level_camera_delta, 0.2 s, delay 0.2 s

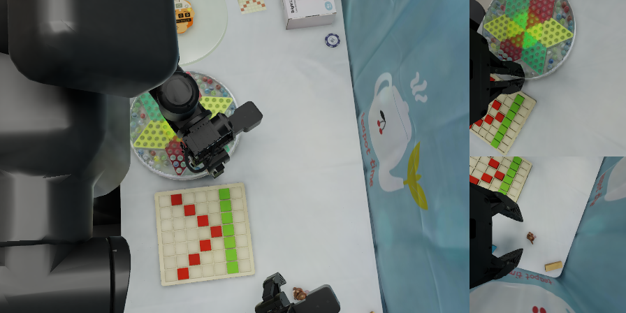R 125 1020 -88, 30 94 16, 46 0 -89, 75. L -55 1069 215, 0 100 -4, 59 -3 -81, 3. Camera 1092, 0 98 22, 100 0 0

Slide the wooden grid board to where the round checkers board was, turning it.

R461504512498505502501 L501503500500499501514
